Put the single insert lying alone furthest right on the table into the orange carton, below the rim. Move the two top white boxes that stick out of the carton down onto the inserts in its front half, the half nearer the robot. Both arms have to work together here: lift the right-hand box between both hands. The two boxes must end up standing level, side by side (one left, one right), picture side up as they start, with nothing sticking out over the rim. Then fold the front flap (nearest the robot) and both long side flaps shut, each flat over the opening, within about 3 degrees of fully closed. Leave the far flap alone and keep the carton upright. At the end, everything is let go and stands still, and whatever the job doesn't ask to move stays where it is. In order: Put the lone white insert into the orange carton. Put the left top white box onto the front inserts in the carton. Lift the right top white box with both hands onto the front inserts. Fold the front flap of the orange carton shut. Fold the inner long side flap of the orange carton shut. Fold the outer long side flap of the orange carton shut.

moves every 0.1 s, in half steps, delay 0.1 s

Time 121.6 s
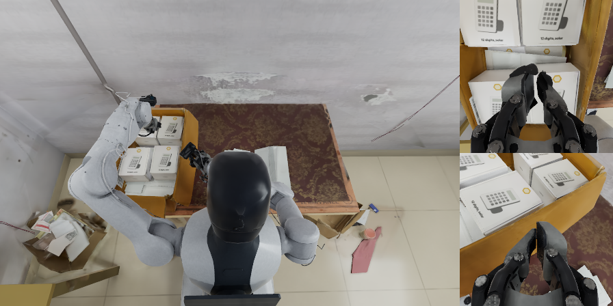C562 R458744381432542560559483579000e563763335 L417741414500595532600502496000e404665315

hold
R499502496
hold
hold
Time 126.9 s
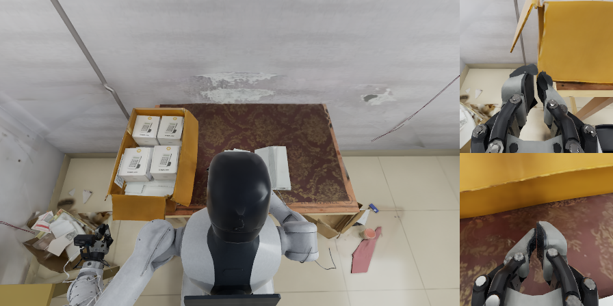C562 R472801385406512533533499594000e583782305 L371771305498521598600501502000e410696218

R462512500 L501568466502512498500
R474508500 L499544478502506500500
R474506500 L500546498500510500500e481546505
R469506503 L507562509500518500500
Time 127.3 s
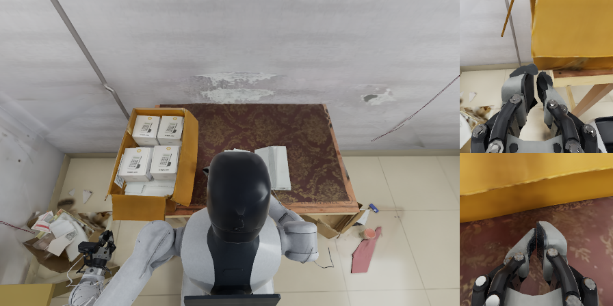C562 R467803385406512533533499594000e578783306 L372782301506520598600501493000e406706219

R462504500 L506572515500520500500
R474502500e472504498 L503548509500512500500
R474500500e472504496 L509538524500512500500
R471502502 L518544539498516500500
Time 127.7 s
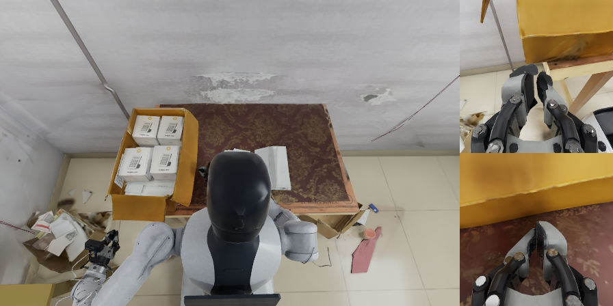C562 R460803385406512532532499595000e573783307 L374793304517520596598501482000e400716223

R471502502 L520538543500514498500
R471500502 L519522545500508500500
R469500501 L521510548
R472498500 L521500546500504500500
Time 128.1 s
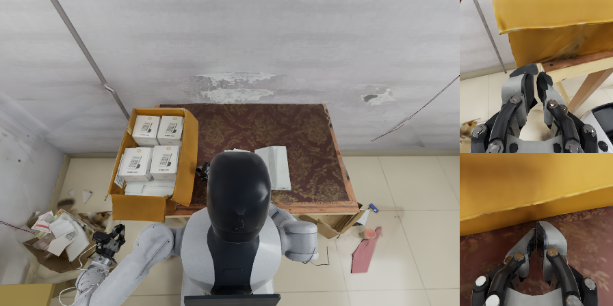C562 R455803385406512533533499594000e568783308 L379798313524520595597501475000e396721227

R482500499 L512498526
R486500500 L509498524
R486502500 L509500524
R484500500 L510498526502502500500
